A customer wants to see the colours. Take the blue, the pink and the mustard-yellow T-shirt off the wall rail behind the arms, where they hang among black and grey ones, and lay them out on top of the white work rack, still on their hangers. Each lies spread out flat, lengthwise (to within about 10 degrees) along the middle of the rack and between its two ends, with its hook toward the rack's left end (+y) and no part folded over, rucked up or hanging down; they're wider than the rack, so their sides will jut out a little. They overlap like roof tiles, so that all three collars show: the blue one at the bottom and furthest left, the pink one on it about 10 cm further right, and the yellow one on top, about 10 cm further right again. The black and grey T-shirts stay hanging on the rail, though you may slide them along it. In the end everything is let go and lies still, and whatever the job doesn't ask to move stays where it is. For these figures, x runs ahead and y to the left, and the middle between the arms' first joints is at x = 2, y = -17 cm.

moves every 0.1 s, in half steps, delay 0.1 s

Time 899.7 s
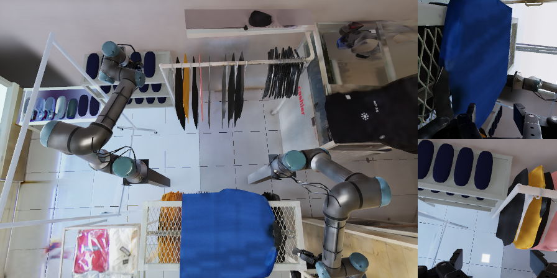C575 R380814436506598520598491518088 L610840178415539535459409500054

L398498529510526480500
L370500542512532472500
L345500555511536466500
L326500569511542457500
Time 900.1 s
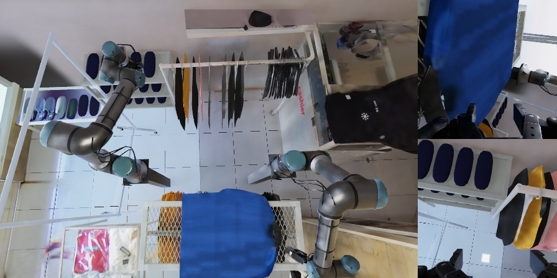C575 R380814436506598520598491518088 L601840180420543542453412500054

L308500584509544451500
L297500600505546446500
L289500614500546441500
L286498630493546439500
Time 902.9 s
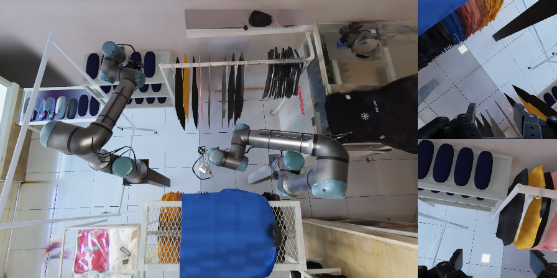C575 R380814436506598520598491518088 L493825304489598517419481555054

L501500506
hold
hold
hold
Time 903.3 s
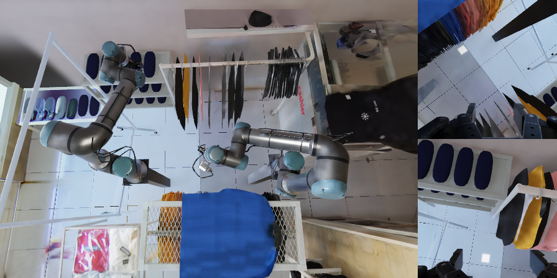C575 R380814436506598520598491518088 L493825305488598516419481555054

L495502505
L478502524504496501500
L453504555508492502500
L424504596514488503500
L396508641518482504500
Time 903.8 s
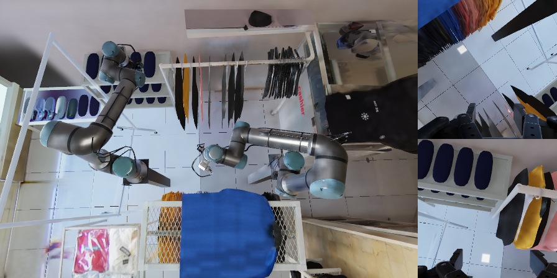C575 R380814436506598520598491518088 L492825307488598516418481554054

L374514686524478503500
L358524731528472502500
L390522691522478501500
L389530724527476500500
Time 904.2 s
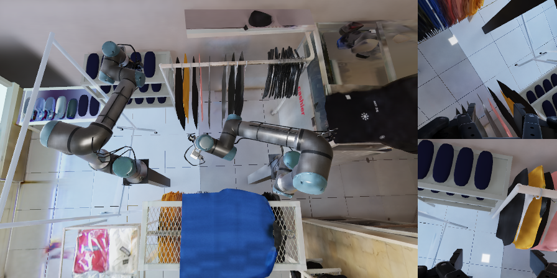C575 R380814436506598520598491518088 L477827328485596524414475544054

L394542757529474496500
L416536711525480497500
L419548753530476494500
L432564790535476489500
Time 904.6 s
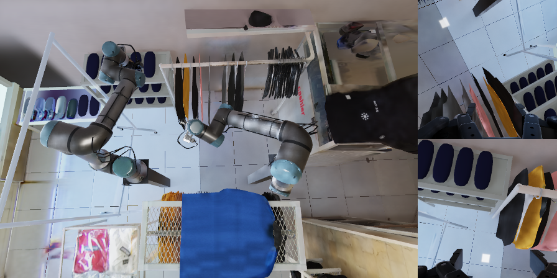C575 R380814436506598520598491518088 L465831355482593533410472532054

L449554739529480490500
L463570776532478486500
L479554704525484489500
L492570746528482485500
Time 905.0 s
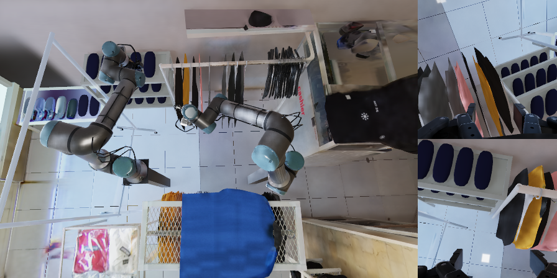C575 R380814436506598520598491518088 L458838386483589543406472520054

L511586781533482480500
L514572730526486483500
L535588757529484478500
L556598766530484474500
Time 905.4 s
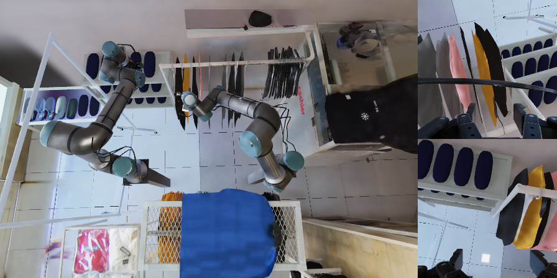C575 R380814436506598520598491518088 L458846416485584552403476510054

L549580709525488479500
L568590719526488475500
L581594714526490475500
L592598710524490472500
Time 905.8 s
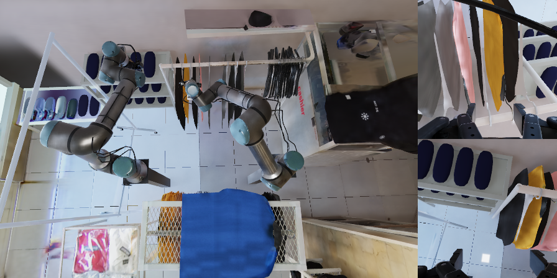C575 R380814436506598520598491518088 L464857444489579560401485502054

L597594695522492474500
L588582662518494475500
L571562619514496483500
L547542576509496488500
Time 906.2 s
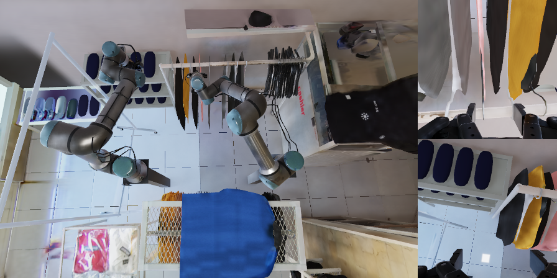C575 R380814436506598520598491518088 L474867465495574567400495498054

L528526543506498493500
L514514521
L506508509
L501504504
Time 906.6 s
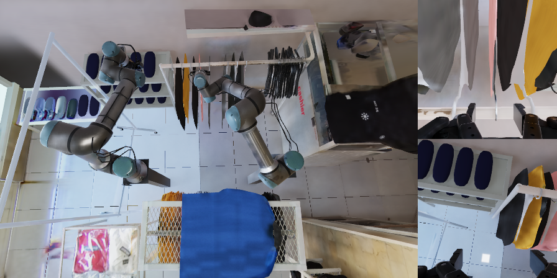C575 R380814436506598520598491518088 L480872474497572569400500496054

hold
hold
hold
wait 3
L498512502494500501480
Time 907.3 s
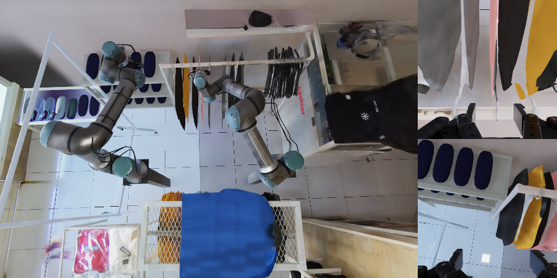C575 R380814436506598520598491518088 L480872475498572569400500496053

L497524503490500500480
L497536505486500499480
L500542508482500498490
L500546510482500500488
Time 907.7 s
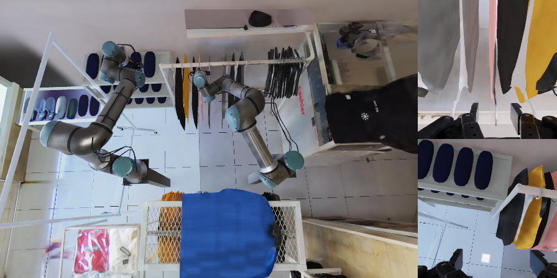C575 R380814436506598520598491518088 L479874475498574567400500496040

L500548510480500500500
L500546510482500500500
L500546510482500500500
L500546510482500500500
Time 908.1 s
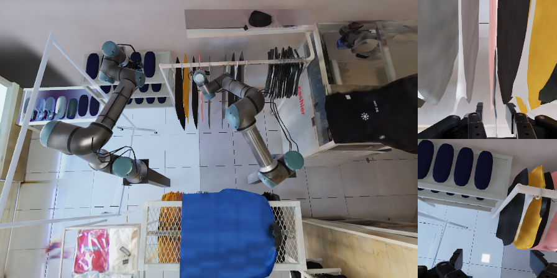C575 R380814436506598520598491518088 L479880476498579561400500496034

L498548510482500500500
L498548510480500498500
L498550510480498498500
L500548510480498498500
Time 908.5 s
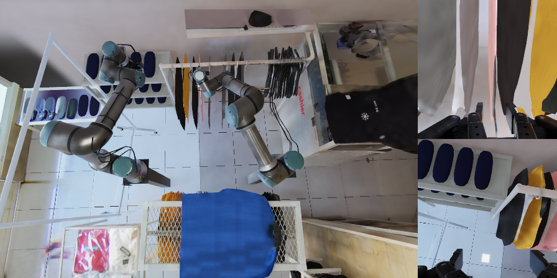C575 R380814436506598520598491518088 L479885477498584555400500496034

L500546508482498500500
L500542508482500500500
L500538508484500501500
L500536508486500499500
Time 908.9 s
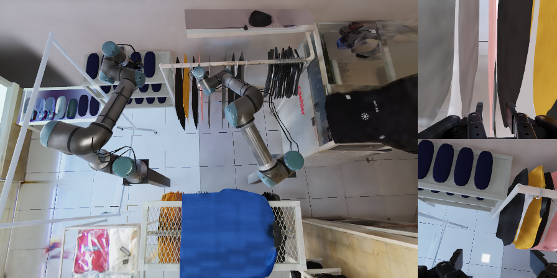C575 R380814436506598520598491518088 L478891478498588548400500495034

L501532506488500499500
L501530506488500499500
L501526506490500500500
L501524504490500500500
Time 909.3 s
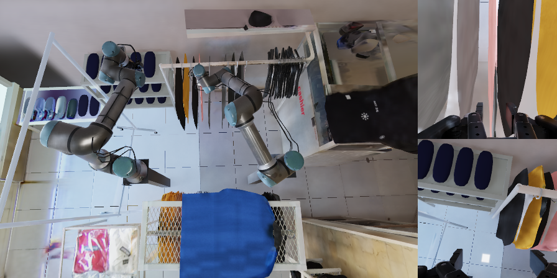C575 R380814436506598520598491518088 L478895479498590543400500495034

L501522504490500500500
L499520504492500500500
L499518504492500500500
L501516504494500501500
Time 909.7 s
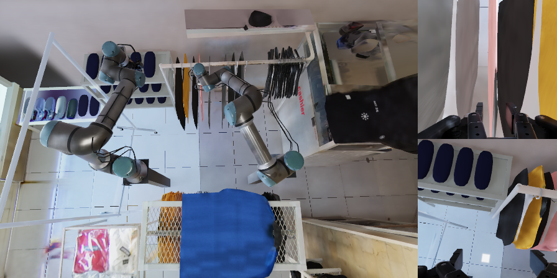C575 R380814436506598520598491518088 L478897480498592539400500495034

L501514504
L502512502494500499500
L502512502
L502510502
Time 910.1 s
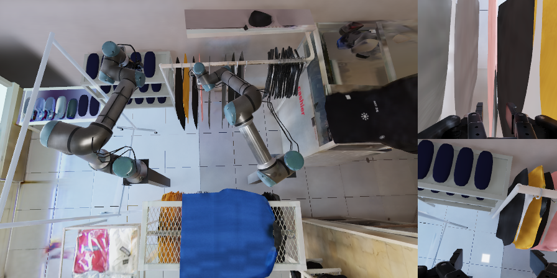C575 R380814436506598520598491518088 L478899480498593537400500495034

L502510502
L502510502496500499500
L502510502
L502510502
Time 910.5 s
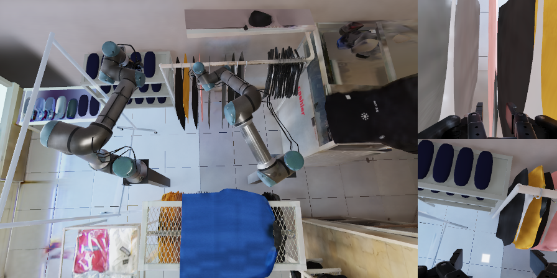C575 R380814436506598520598491518088 L478900480499593536400501495034

L502508502496500501500
L502506502
L502506502
L502506502
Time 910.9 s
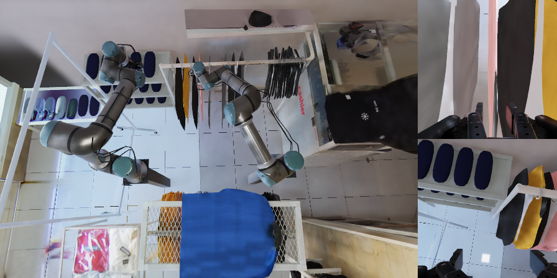C575 R380814436506598520598491518088 L478901480499594535400501495034

L501508504
L501508504
L502506502500500500467
L502504502500500500467
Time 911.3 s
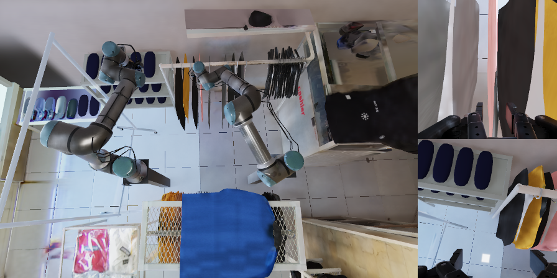C575 R380814436506598520598491518088 L478902481498594534400500495034

L502502500500500500467
hold
L502500502500500500475
L500500500500500500489
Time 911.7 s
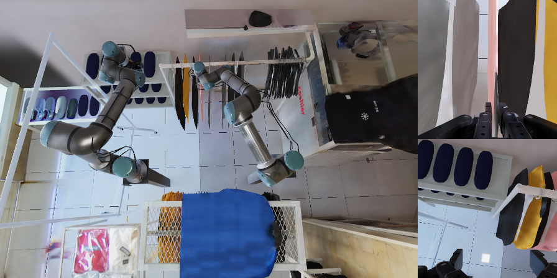C575 R380814436506598520598491518088 L478902481498594534400500495010

L500500500500500500493
L500500500500500500493
L500500500500500500493
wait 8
L500484500
L500468498
L500450490498500500493
L501434484496500499493
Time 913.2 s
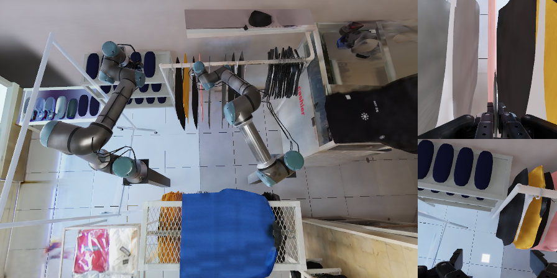C575 R380814436506598520598491518088 L478902481499594534400500495007

L501434467494500501493
L501440455490500500493
L501450449490500500493
L501458447490500500493
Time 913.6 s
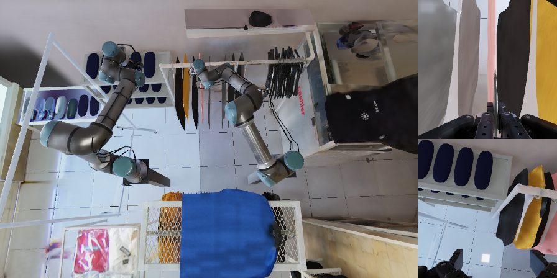C575 R380814436506598520598491518088 L478895478499595532400500495007

L501466449492500500493
L500470451492500500493
L500472453492500500493
L499472455492500500493
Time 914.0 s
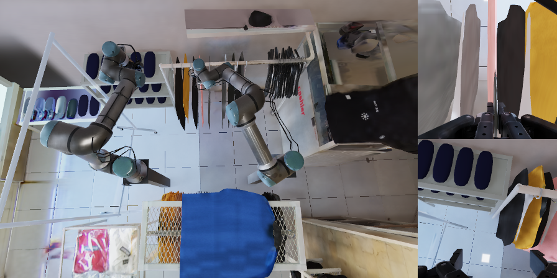C575 R380814436506598520598491518088 L479891472499596528400500495007

L499472455494500499493
L499470455494500499493
L499470455
L499470455496500499493
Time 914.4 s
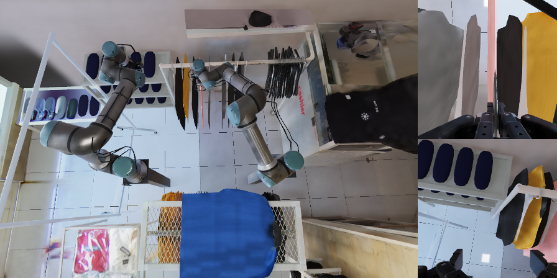C575 R380814436506598520598491518088 L479888466499597525400500495007

L499470455496502501493
L499470455496502501493
L499472455496502501493
L502452425494500501493
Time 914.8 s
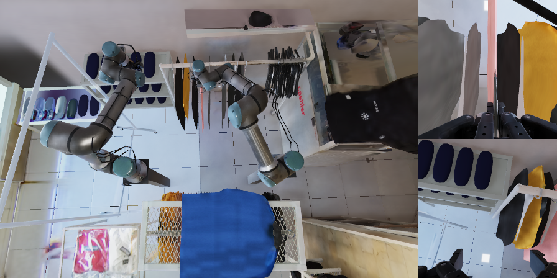C575 R380814436506598520598491518088 L479885461499597523400500495007

L502434396494500501493
L504414368
L504402349
L503422380
